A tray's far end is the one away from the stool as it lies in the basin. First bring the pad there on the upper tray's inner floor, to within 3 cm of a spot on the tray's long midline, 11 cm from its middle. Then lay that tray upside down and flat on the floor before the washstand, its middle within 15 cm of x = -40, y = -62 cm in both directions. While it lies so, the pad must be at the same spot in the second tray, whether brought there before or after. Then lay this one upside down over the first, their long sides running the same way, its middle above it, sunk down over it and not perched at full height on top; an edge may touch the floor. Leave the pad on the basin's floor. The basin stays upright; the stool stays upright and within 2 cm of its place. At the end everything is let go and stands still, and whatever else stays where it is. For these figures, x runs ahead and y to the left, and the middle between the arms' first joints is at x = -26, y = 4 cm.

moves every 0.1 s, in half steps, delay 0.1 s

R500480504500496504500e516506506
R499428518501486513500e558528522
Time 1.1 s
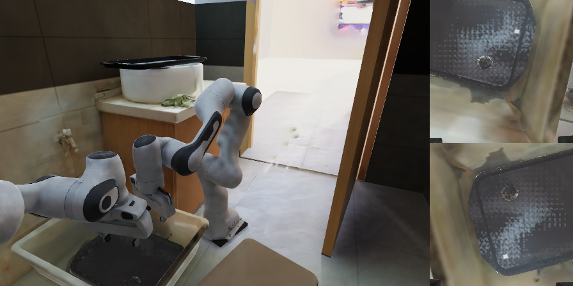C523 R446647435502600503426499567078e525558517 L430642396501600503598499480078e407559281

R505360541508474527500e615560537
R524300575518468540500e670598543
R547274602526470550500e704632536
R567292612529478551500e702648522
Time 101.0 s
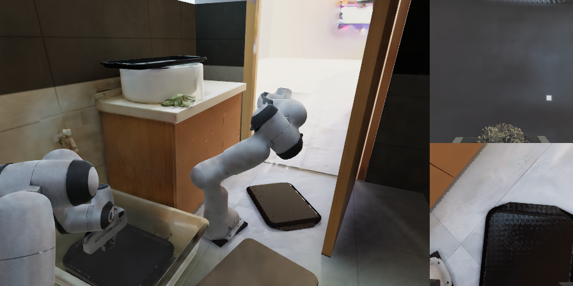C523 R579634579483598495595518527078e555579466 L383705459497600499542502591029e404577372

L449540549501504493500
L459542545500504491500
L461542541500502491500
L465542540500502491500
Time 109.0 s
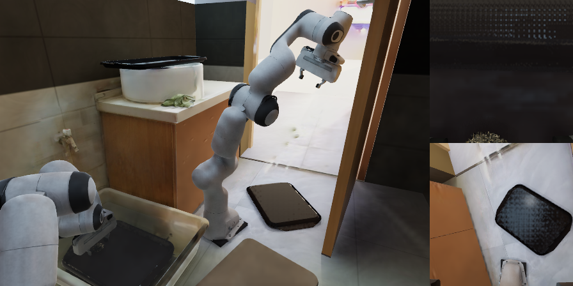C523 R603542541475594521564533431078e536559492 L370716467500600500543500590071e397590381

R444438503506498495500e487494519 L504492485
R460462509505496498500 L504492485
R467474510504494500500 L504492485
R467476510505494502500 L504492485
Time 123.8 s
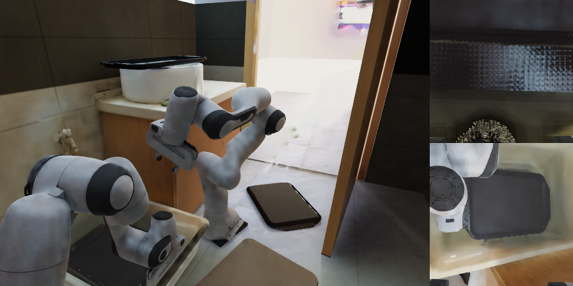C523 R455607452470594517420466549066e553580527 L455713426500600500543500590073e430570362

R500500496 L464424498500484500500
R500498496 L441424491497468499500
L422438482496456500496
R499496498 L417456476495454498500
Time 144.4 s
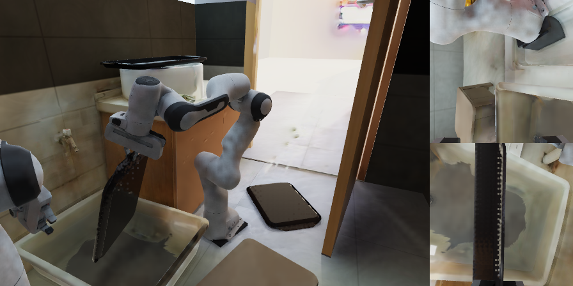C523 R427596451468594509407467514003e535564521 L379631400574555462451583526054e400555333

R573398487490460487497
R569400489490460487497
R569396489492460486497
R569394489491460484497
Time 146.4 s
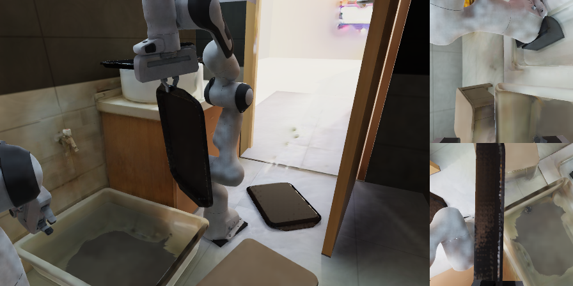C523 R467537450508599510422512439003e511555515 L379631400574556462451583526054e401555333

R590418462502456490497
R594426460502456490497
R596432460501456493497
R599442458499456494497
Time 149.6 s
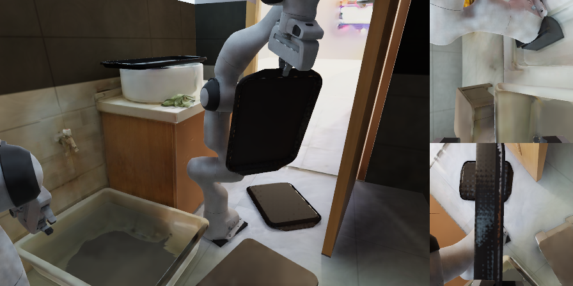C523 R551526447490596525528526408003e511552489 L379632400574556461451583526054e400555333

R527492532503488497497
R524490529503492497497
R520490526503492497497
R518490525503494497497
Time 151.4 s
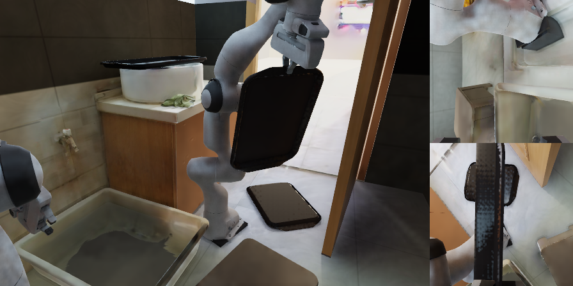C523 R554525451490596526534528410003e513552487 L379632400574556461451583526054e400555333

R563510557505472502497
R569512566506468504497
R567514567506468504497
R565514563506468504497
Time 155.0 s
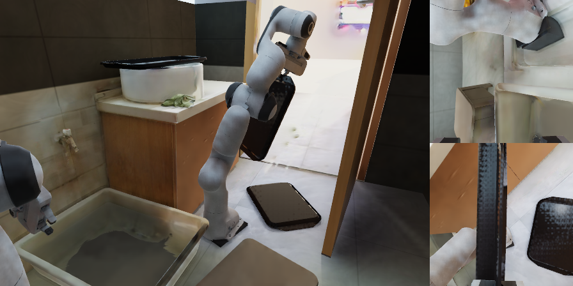C523 R575544557463592485582540540004e535560505 L379632400574556461451583526054e400555333

R483546560497440493496
R483548556497438493496
R487554550496438491496
R489558544496438491496
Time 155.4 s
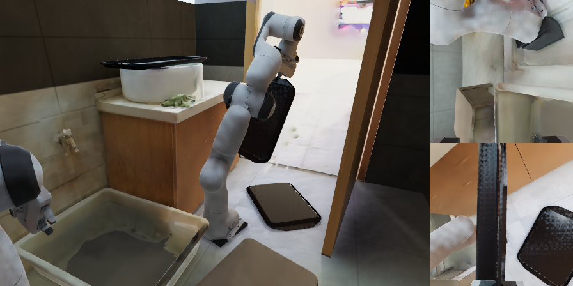C523 R571549565468592477567539563004e534559506 L379632400574556461451583526054e400555333

R495564533493440490496e474486472
R498570521493440490496e477484462
R507580506492440488496
R514592498493438490496
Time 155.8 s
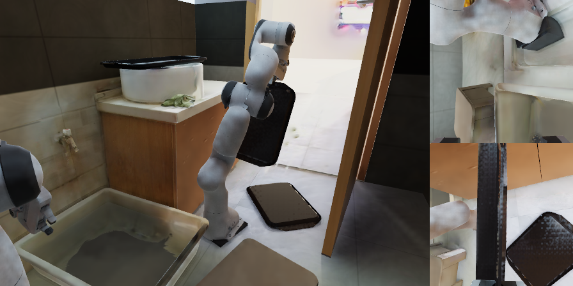C523 R569555569477593471548537580004e532558503 L379632400574556461451583526054e400555333

R528604483492442492496
R536614473493444494496
R538604472494452496496
R541604464497456497496
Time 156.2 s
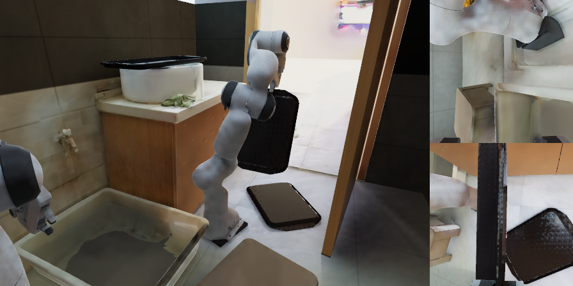C523 R572566566486593465529537588004e533558493 L379632400574556461451583526054e400555333

R541602460498458496496
R541602455498458495496
R543602450497460493496
R543602448497460493496
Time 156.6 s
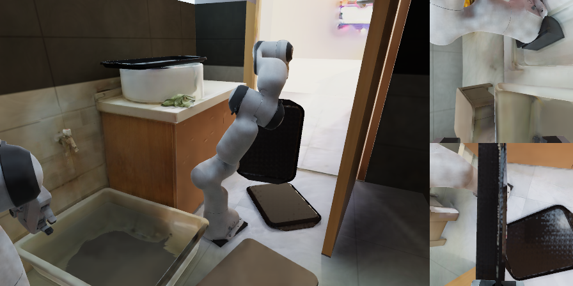C523 R578576560490593464515537592004e540562482 L379632400574556462451583526054e400555333

R543600448499462492496
R542598446499464492496
R543596444499466492496
R541594445498466490496
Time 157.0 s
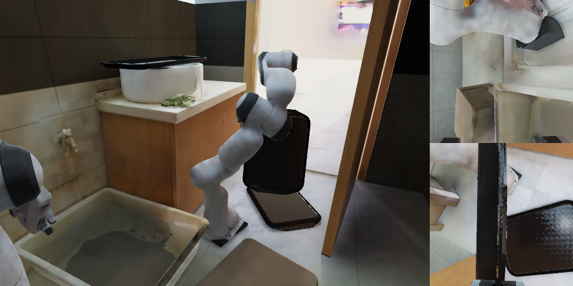C523 R584587552493593464505537593004e545569471 L379632400574556461451583526054e400555333

R543592444498468490496
R541590445498468490496
R537584446498468490496
R528566459498472490496
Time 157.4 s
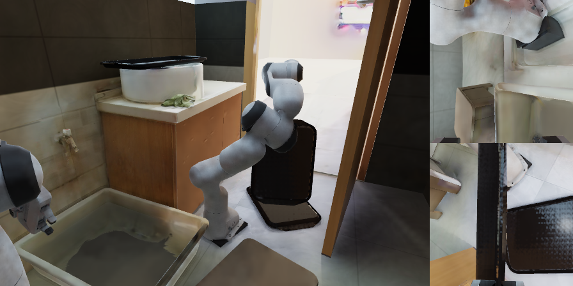C523 R591598543496593464497536593004e548575461 L379632400574556461451583526054e400555333

R522558466497474488496
R521550473497476488496
R520544476496476486496
R519542478494478487496
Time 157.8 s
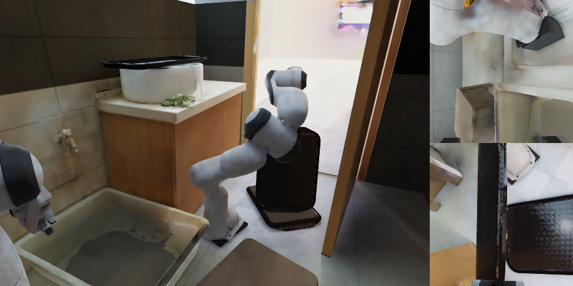C523 R594604538497594465493535593004e549580455 L379632400574556461451583526054e400555333

R515538480494478487496
R514534483495480489496
R513532485495480489496
R514530487495480489496
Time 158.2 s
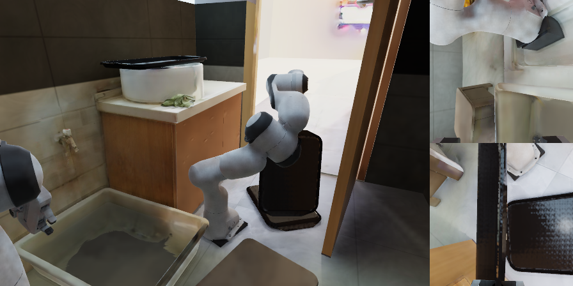C523 R595607535499594465490534593004e549582452 L379632400574556461451583526054e400555333

R514532487494480487496
R515530489494480487496
R512528492493482490496
R509524496493482490496
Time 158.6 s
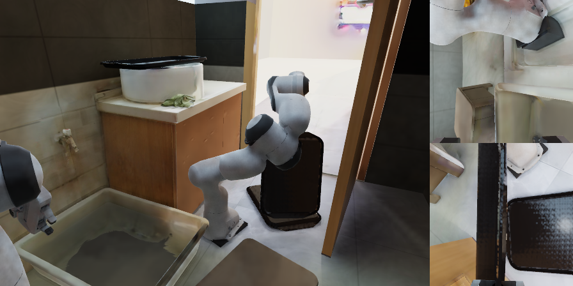C523 R596608534500594466489534593004e549584451 L379632400574556461451583526054e400555333

R508520499493484490496
R506518499492484488496
R506518499492484488496
R506518499492484488496
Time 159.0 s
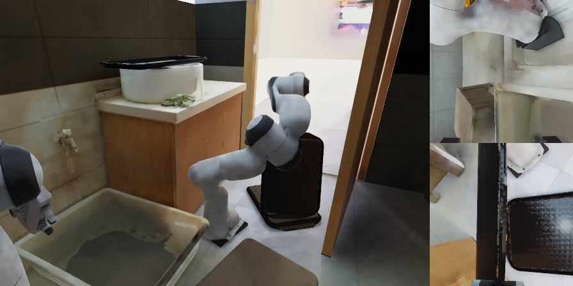C523 R597609534500594465488534593004e549584450 L379632400574556461451583526054e400555333

R504516498493486490496
R501512497495490494496
R501504497498494496496
hold
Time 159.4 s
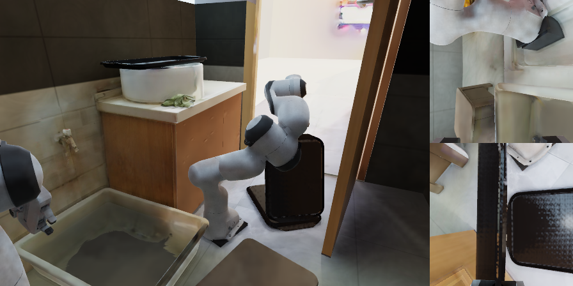C523 R597612534506593463484537591004e549584450 L379632400574556461451583526054e400555333

R501494497
R502494499
hold
hold
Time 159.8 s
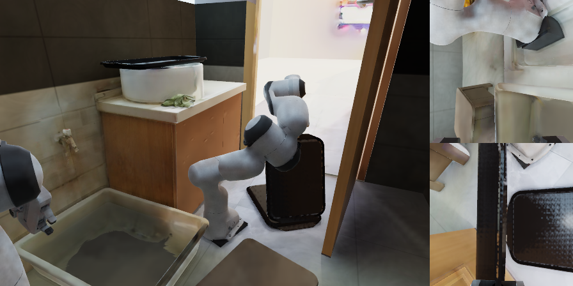C523 R597611534507593463484537591004e548584449 L379632400574556461451583526054e400555333

R506528493
R511556484500498500496
R510560483
R500564511494498501496
R488556542487500501496
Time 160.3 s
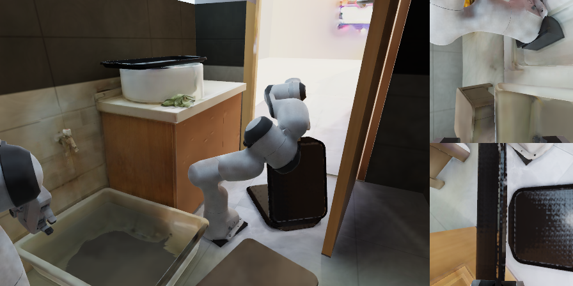C523 R599617532508592462483538591004e549585449 L379632400574556461451583526054e400555333

R483554571481500497496
R483552589476502495496
R485550590471504493497
R489552584468506492497
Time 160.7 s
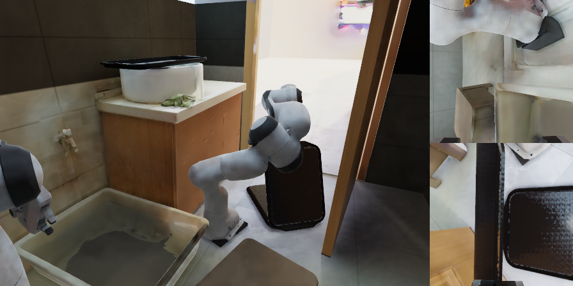C523 R595625542509590457480544588003e553585455 L379632400574556461451583526054e400555333

R493548582468506492497
R497546578471508493497
R501550576473508492497
R501552576473510492497
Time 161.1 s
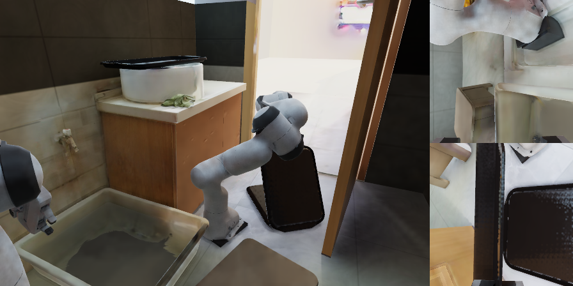C523 R593633553513583445481556581003e558580470 L379632400574556461451583526054e400555333

R499552572475510494497
R499554571473510494497
R499556571473510494497
R499554566475510494497
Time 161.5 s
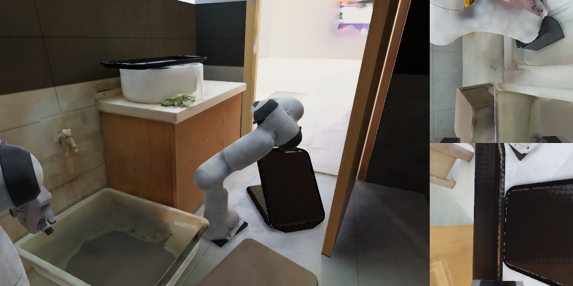C523 R591642564515575436482566573003e561579487 L379632400574556461451583526054e400555333

R498556564473512492497
R497554563472512491497
R498552560472510491496
R499556557470510491496
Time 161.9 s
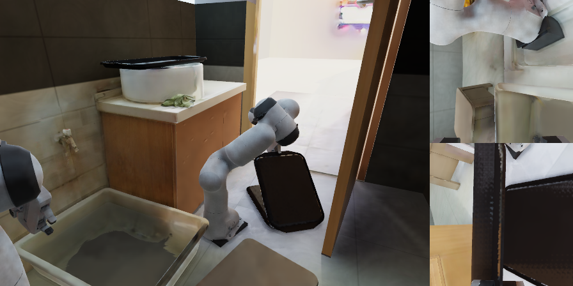C523 R589654575517565426485576563004e563582506 L379632400574556461451583526054e400555333

R499558557470510491496
R502562558473510492497
R500570559473510494497
R500576559473510494497
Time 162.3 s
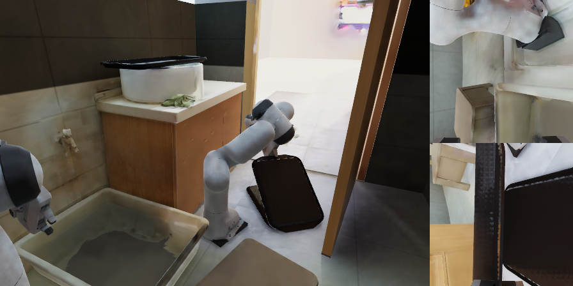C523 R587664582519554418487584552003e564589520 L379632400574556461451583526054e400555333

R503560547478510495497
R506538532485512496540
R508514518492512497540
R512494508497512497540
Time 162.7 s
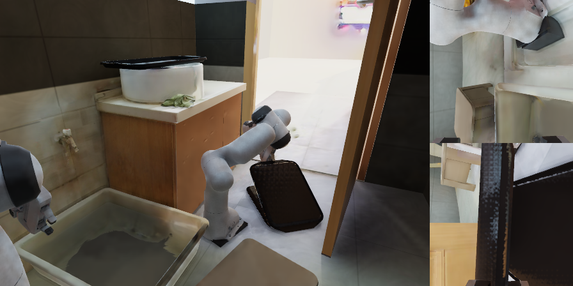C523 R586672587519548414487588546031e565596529 L379632400574556461451583526054e400555333

R514482502498510495540
R512480501498510495529
R509482500498508495519
R505486502498506495500
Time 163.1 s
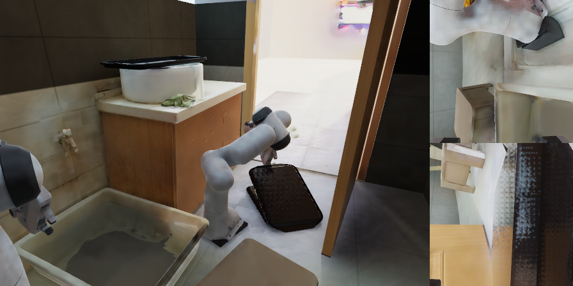C523 R588671586517548414489588546079e565598530 L379632400574556461451583526054e400555333

R502490504498504496500
R497496503
R496500502
R494526507
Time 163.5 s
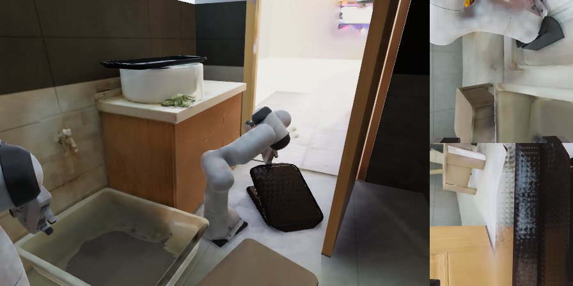C523 R588670587517547413491588546078e565598531 L379632400574556462451583526054e400555333

R495550513
R494578520e515560524
R495600528e517578529
R497600528
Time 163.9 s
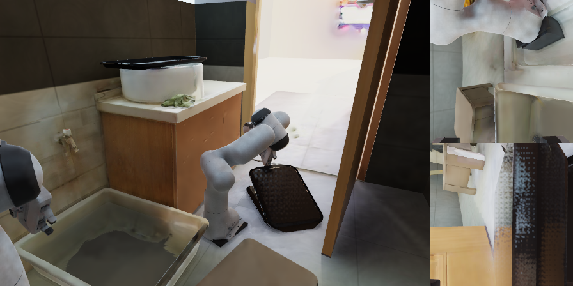C523 R587678589518545413492589545078e565603534 L379632400574556462451583526054e400555333

R501606526
R502604523
R506594524
R506584519519500503500e526560489
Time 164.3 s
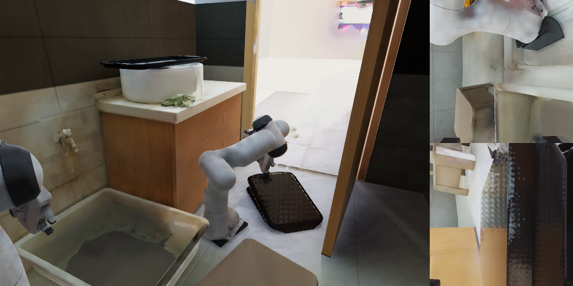C523 R586690592516545412491589544078e566612537 L379632400574556462451583526054e400555333

R508572514530500504500e537544460
R506552508531500506500
R506544499535502509500
R505536496536498508500
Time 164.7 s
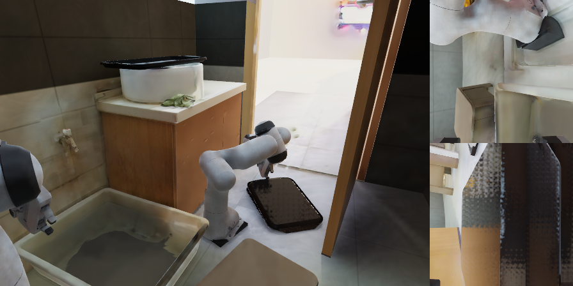C523 R587700594514553416491585552078e569618536 L379632400574556462451583526054e400555333

R500532496536496506500
R498524495528494503500
R493520494525494502500
R491520495525494502500
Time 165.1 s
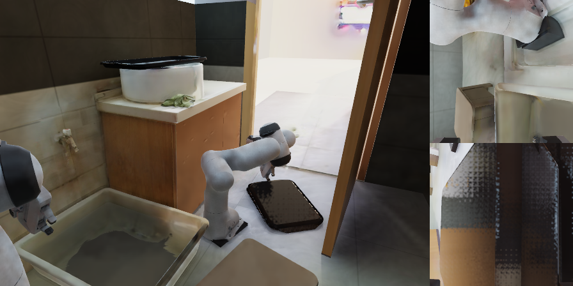C523 R588703593512562423489578562078e572619530 L379632400574556462451583526054e400555333

R492522497525494502500
R485518496525512502500
R481514496525528502500
R481510497521526504500
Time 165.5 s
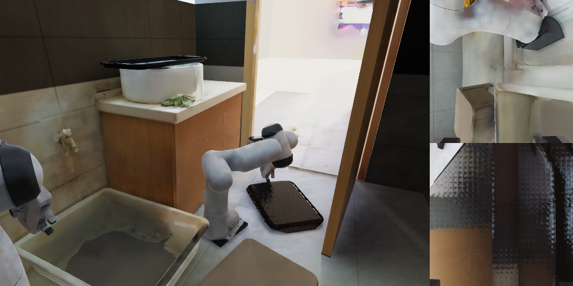C523 R588705594511568427493573568078e574619527 L379632400574556462451583526054e400555333

R479508498516518506500
R481508497512508508500
R479506498510504507500
R479506498510504507500
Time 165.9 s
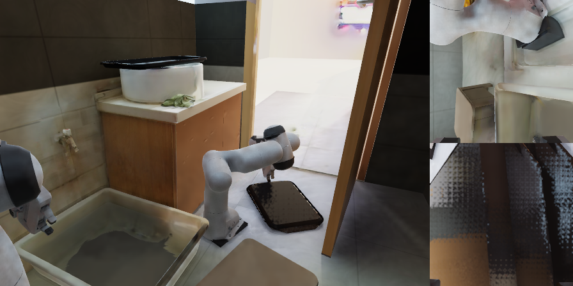C523 R588706593507570429498571570078e575620525 L379632400574556462451583526054e400555333

R479504498510504507500
R483504497508502508500
R489502494506502504500
R496502495
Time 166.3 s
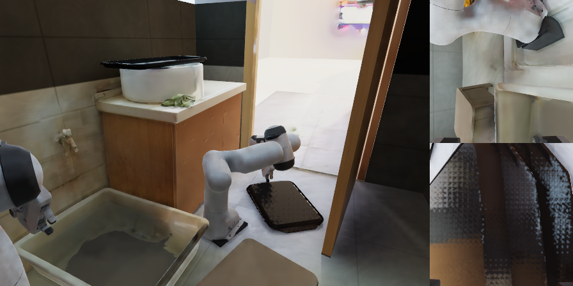C523 R585706594504573431497569573078e576620523 L379632400574556462451583526054e400555333

R497502497
hold
hold
hold
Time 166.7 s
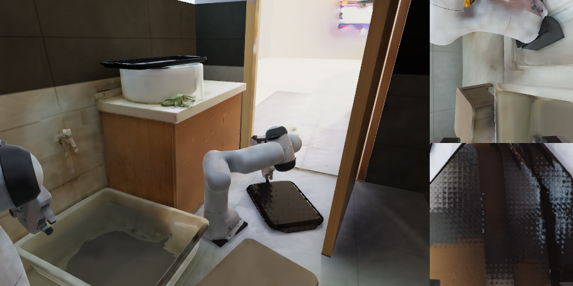C523 R585706593503573432497568573078e576620522 L379632400574556462451583526054e400555333

hold
hold
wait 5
R497502503503516501500
R491502504507532501500
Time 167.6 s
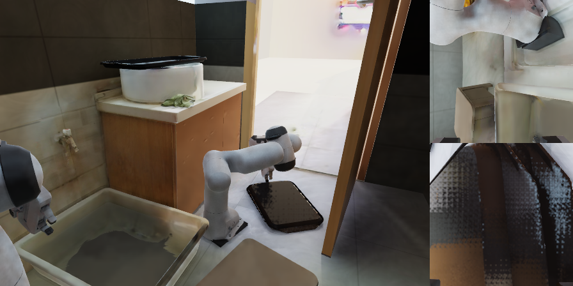C523 R584706593503573432498568573078e576620522 L379632400574556462451583526054e400555333

R488504508512544501500
R488506508513552501500
R488508508516554502500
R487508510516556502500
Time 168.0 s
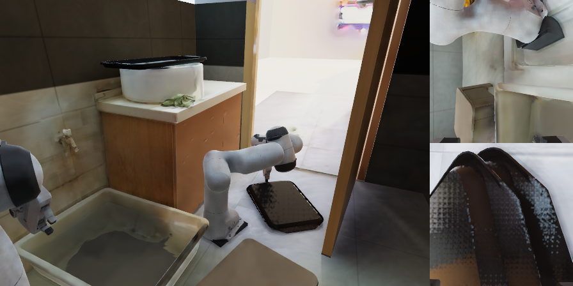C523 R581707594490577437516564575078e577621519 L379632400574556462451583526054e400555333

R485510511515556500500
R482510513515556500500
R481508515514556498500
R478506514516556497500
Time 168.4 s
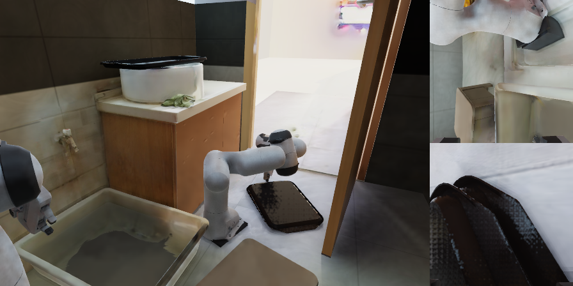C523 R579708597473582449542558570078e579623514 L379632400574556462451583526054e400555333

R476504515514554496500
R475502513512554497500e510502454
R476502515510554498500e508498459
R477502517507552497500
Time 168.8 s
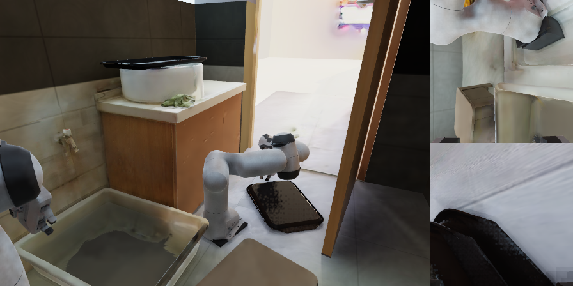C523 R577708601462585463562553558078e580625510 L379632400574556462451583526054e400555333

R478500519505552496500
R479500522505552496500
R480488529508550492500
R480478533510548489500
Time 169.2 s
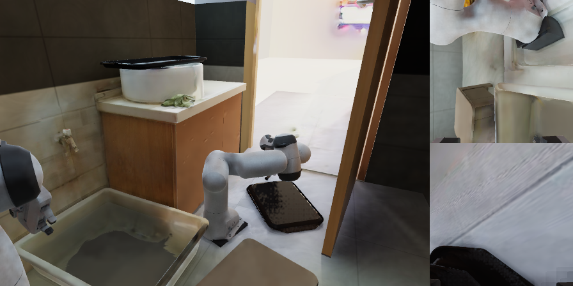C523 R575708606457587474576550542078e581624507 L379632400574556462451583526054e400555333

R481434526511540484500
R484392518511534480500
R494360496509522476500
R502344475508512473500e479378437
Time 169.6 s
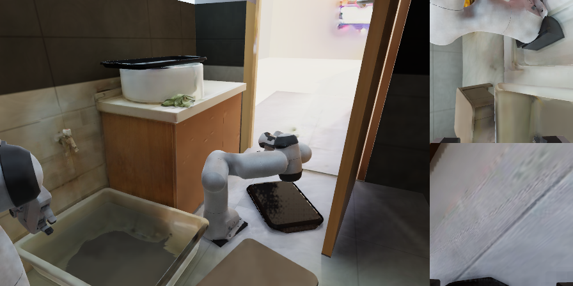C523 R572697613458590488586543528078e580620503 L379632400574556462451583526054e400555333

R508344448505504472500e470366428
R509350432503500472500
R509358417500498471500
R510364408500498471500
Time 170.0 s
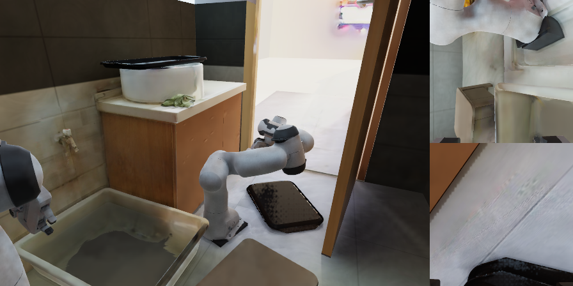C523 R575670608469595495591531527078e577606492 L379632400574556462451583526054e400555333

R510372399498496475500
R509378393497496477500
R510382390496496480500
R511386388496496482500
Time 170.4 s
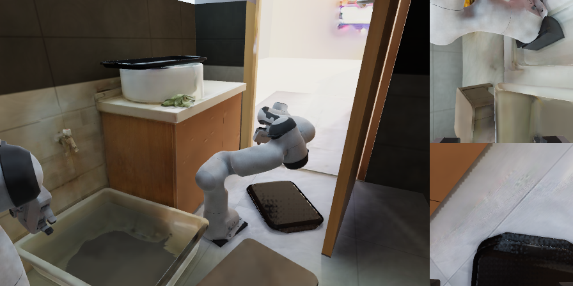C523 R577651597477597497594523526078e572596480 L379632400574556462451583526054e400555333

R512390385496494486500
R512392383496494491500
R507430413495494494500e448458438
R502468445494494496500e462466464
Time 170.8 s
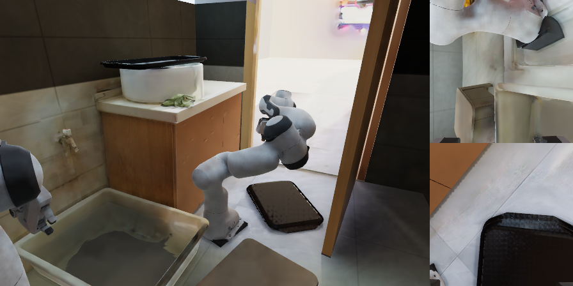C523 R580632582482598499595518525078e565591468 L379632400574556462451583526054e400555333

R494500472492492497500
R490516487492492497500
R489516490492492497500
R493514490492492497500
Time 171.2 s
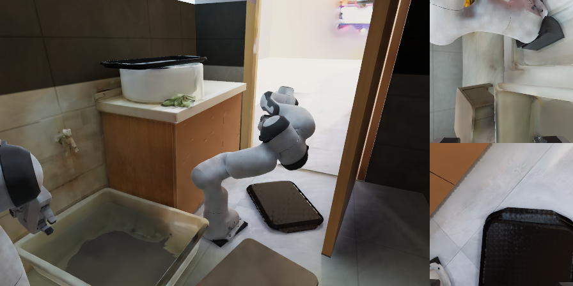C523 R579631580482598498595518526078e563589465 L379632400574556462451583526054e400555333

R496510491492494497500
R500506491495496498500
R502502495
R504500494
